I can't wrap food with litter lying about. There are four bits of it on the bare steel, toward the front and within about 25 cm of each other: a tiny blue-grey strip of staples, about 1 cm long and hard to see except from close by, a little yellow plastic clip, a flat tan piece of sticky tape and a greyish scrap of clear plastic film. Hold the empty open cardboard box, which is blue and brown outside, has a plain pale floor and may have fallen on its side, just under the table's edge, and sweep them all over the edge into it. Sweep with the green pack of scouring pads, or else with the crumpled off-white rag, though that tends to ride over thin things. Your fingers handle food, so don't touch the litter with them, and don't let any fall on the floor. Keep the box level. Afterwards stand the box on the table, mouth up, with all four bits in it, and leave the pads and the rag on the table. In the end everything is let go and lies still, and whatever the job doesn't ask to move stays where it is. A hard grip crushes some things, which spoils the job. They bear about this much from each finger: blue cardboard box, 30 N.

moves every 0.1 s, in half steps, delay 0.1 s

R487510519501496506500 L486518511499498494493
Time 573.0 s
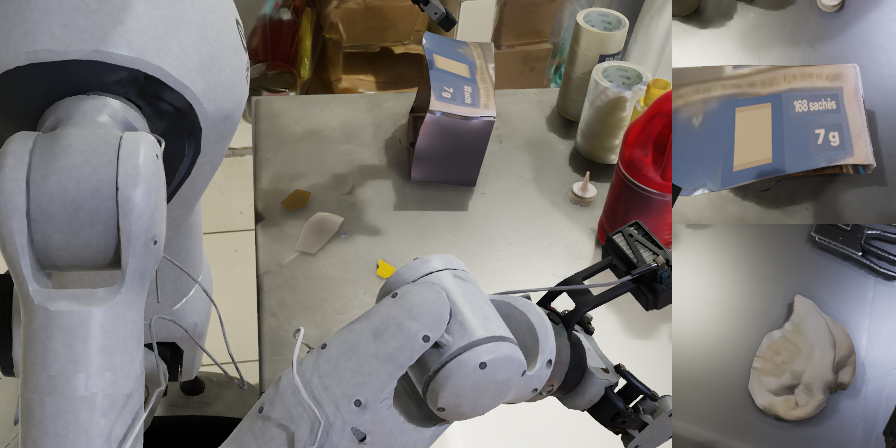C543 R571655355576557531538500407121e459656309 L551655526578561488485499401120e436660536

R477520537502494512500 L473534519500498488492
R461534564506490519500 L453560531499494482481e393524443
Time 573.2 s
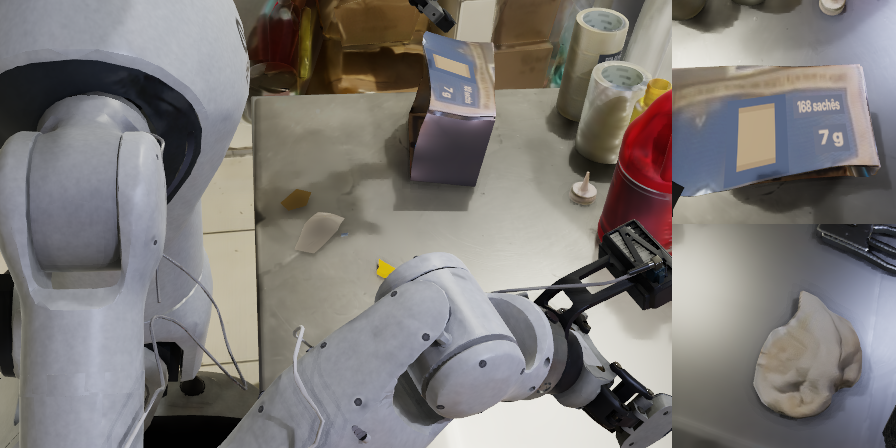C543 R569657359573560533539503408121e460656309 L549657527581557488486499401114e430661533

R452540580507486525500 L441574542498492478485e377522422
R447544587507484527500e521474484 L429588546498492480477
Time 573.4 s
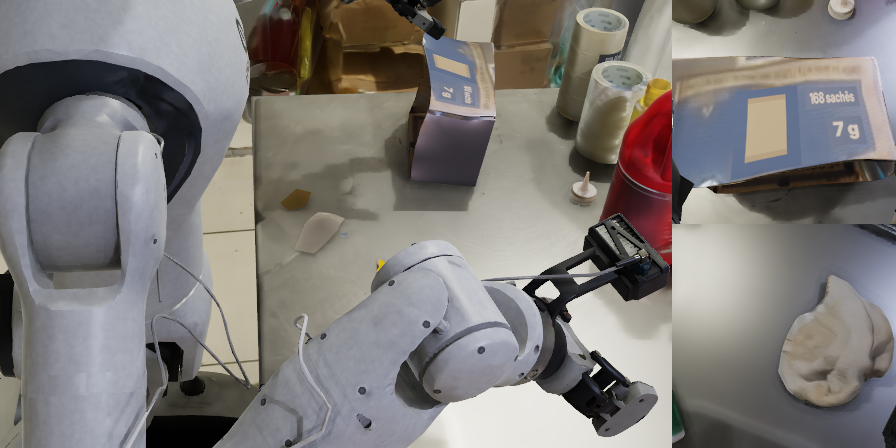C543 R564662367565565538543509410121e461655309 L544663531587549489487501401101e419664526

R449542585507484527500e525470483 L431588546496492478484
R448544581505484526500 L434590547496492478477
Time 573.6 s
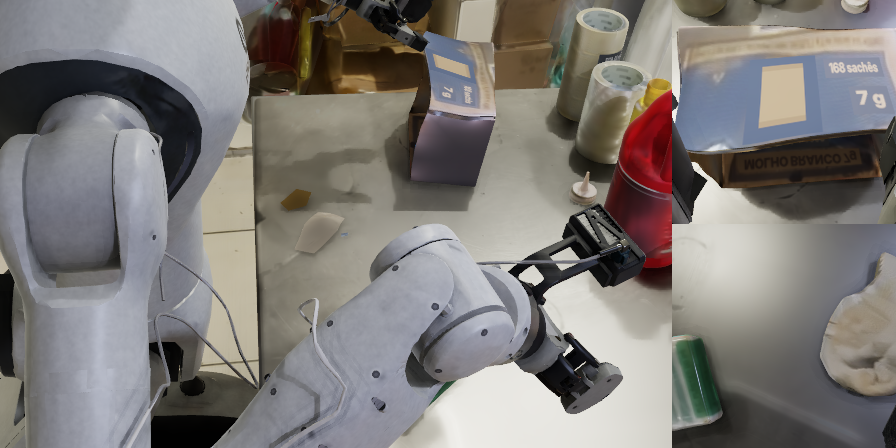C543 R559666376557570544546517413121e464653308 L538671535591540491489502401086e409665517

R449544583505484526500 L434590549496490478484
R447542587507484527500e538498509 L453588552494492481480
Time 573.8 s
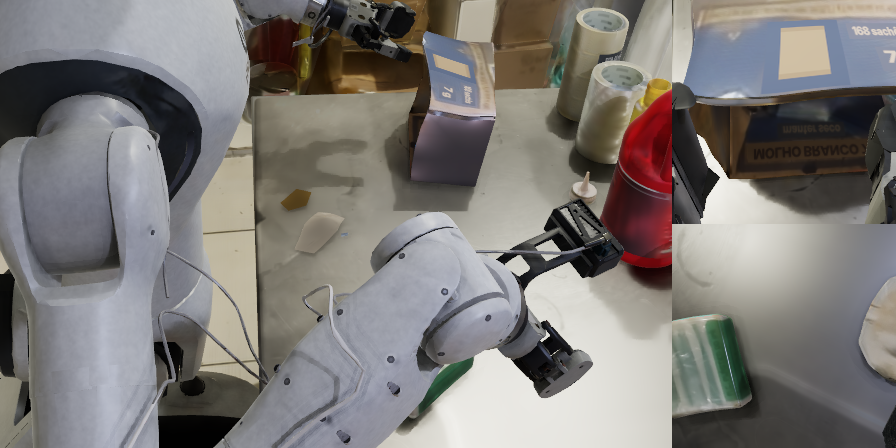C543 R553671384547574547549523416121e467652308 L532679540595531493492502400073e403665509

R447542587507486527500e541498511 L472588556495492485487
R450542581505486526500 L503582560497494486487
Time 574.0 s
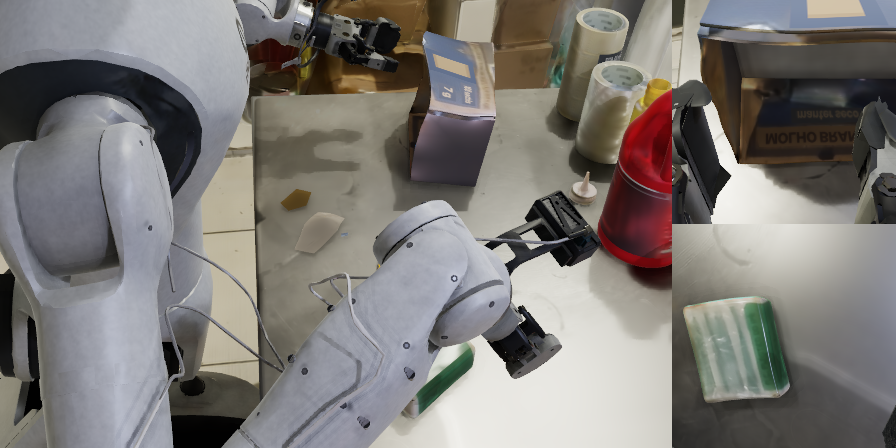C543 R548675393537577552550530419121e471653310 L529687546597525495494502400061e403667506

R449542585507484527500 L528582560498496488492
R460532567508488521500 L531562547498496492493
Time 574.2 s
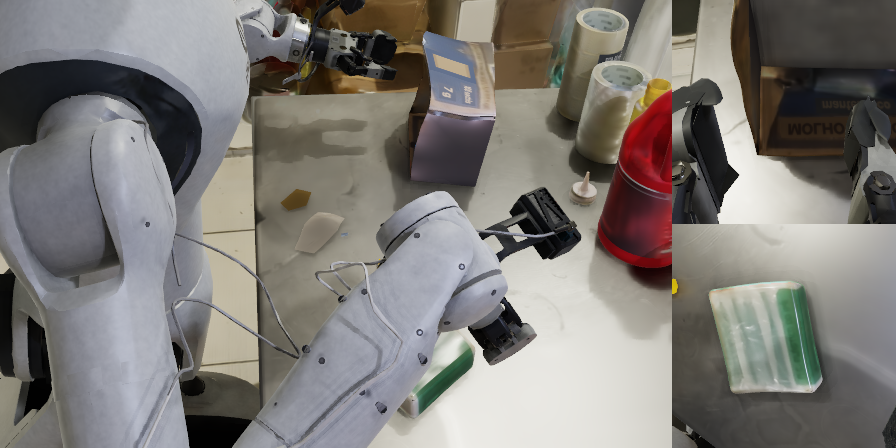C543 R542679401527579555551537423121e474655313 L531695552598520496496502400055e407668507

R473522548505492513500e524496508 L525544534497498494500e533504534
R486512523502496508500e517484495 L514520518e515498526
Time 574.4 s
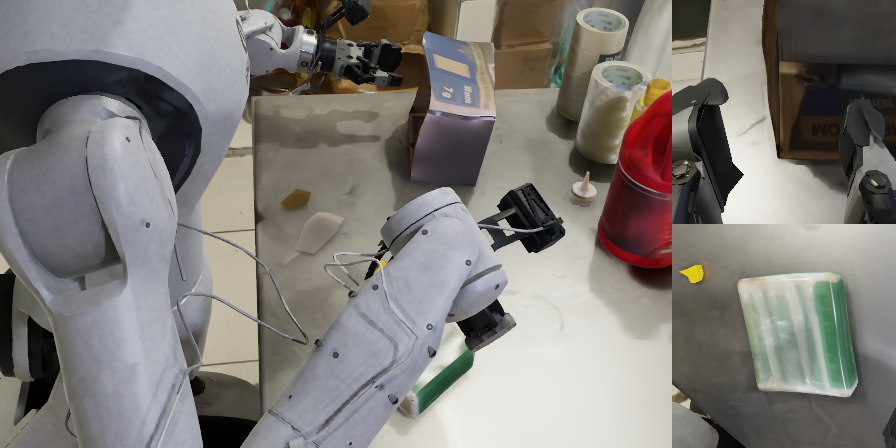C543 R540681406522579558552541425121e476656315 L533699555598518497497501400052e410669509

R498506502 L503510507
hold
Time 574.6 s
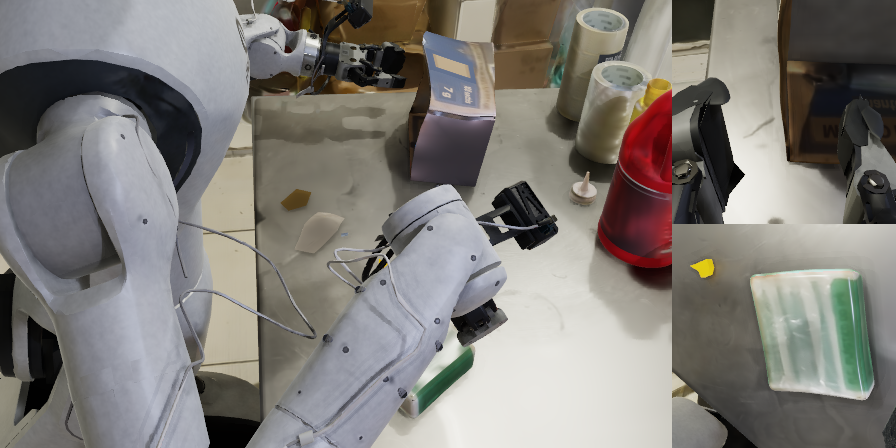C543 R539682407519579558552542425121e478655314 L534701556598518497497501400052e412669511

hold
hold
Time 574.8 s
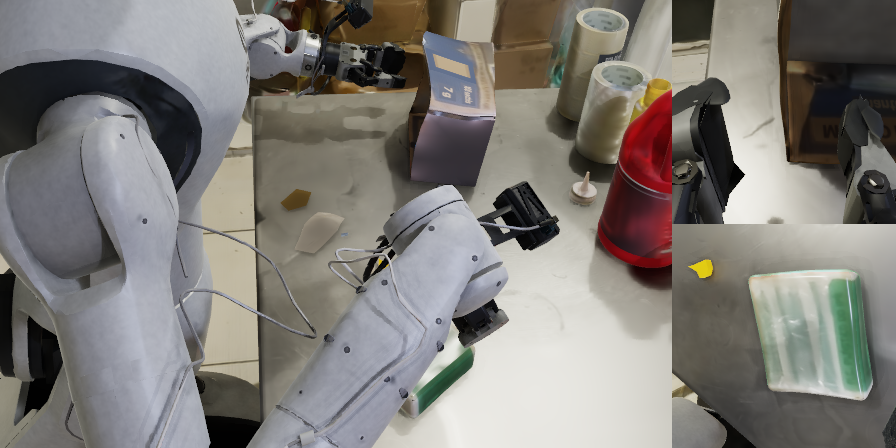C543 R539682407519579558552542425121e478655314 L534701556598518497497501400052e412669511

R494516503492498500500 L512500500
R489532504484494499500 L524502499
R480552512475488499500 L540504498502500500491
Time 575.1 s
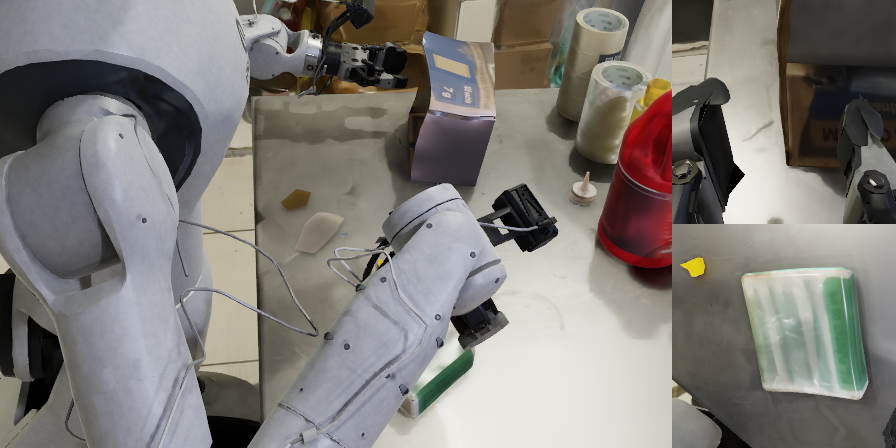C543 R538686407519582553553537424121e479655315 L536701556598518497496500400052e414670512

R478564514467486498500e546486516 L549506499502500500491
R475570517465484499500e555482520 L555504500500500500488
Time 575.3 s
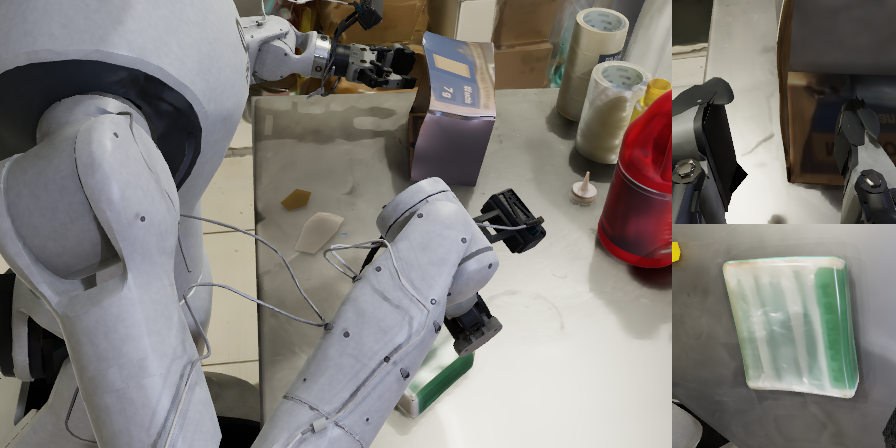C543 R536693409517588544556528422121e483654317 L541701556598517497496501400044e417671513

R478568512465482497500 L555504502500500500493
R474568515465484497500 L543502500502500498493
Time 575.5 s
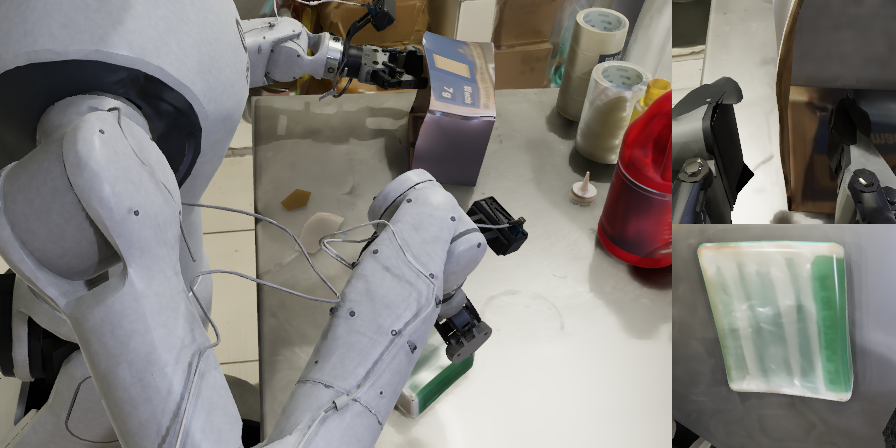C543 R534700409516593533562517423121e488654320 L547702556598517497496501400038e421672514

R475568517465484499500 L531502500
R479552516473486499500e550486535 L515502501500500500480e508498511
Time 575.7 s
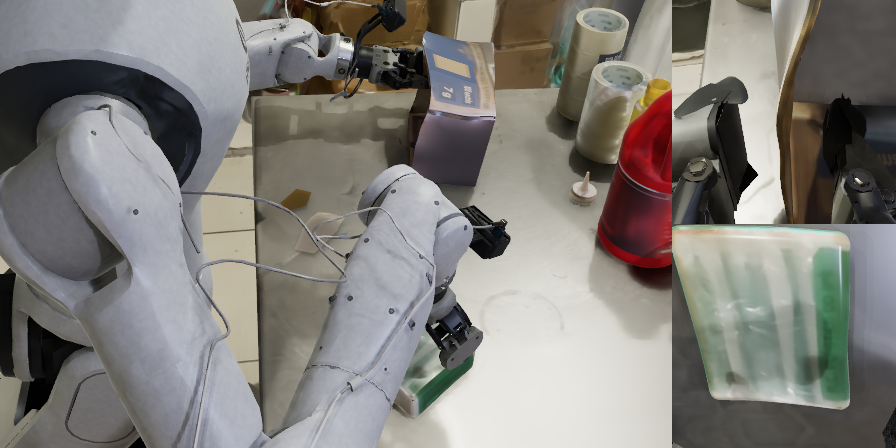C543 R531707411516596522566506425121e493654324 L550702556599517497496502400034e424672514

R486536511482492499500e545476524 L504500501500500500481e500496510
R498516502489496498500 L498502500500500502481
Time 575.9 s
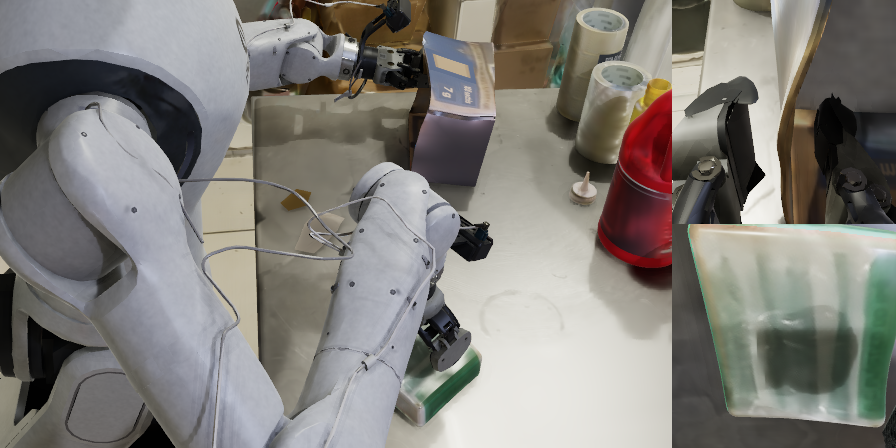C543 R529711412515598516568501427121e497653327 L551702556599516497496502400018e425672515

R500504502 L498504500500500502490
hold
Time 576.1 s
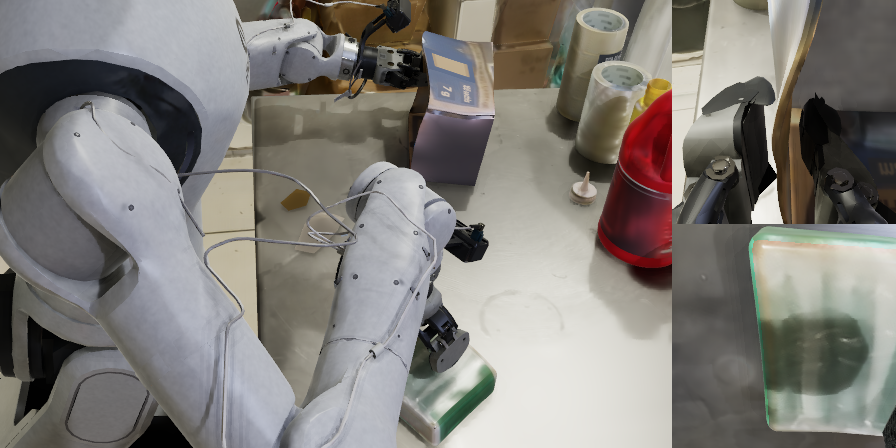C543 R529712412515598514568500427121e498652328 L551702556598517496496502400013e425672516

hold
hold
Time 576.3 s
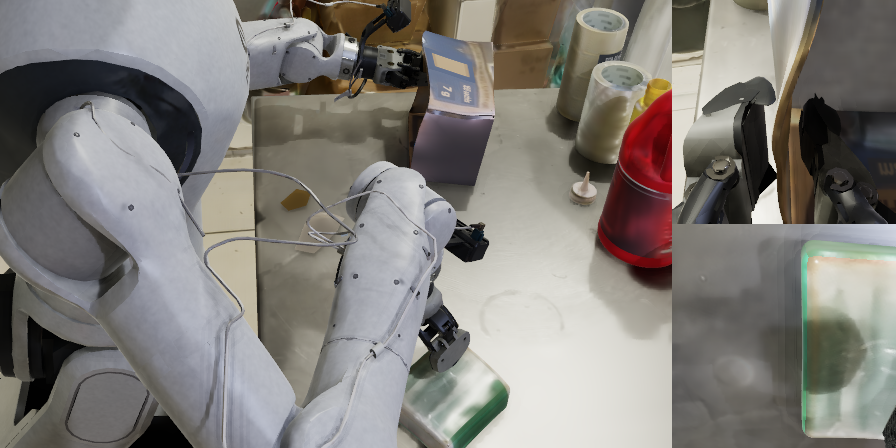C543 R529712412515598514568500427121e498652328 L551702556598517496496502400012e425672516

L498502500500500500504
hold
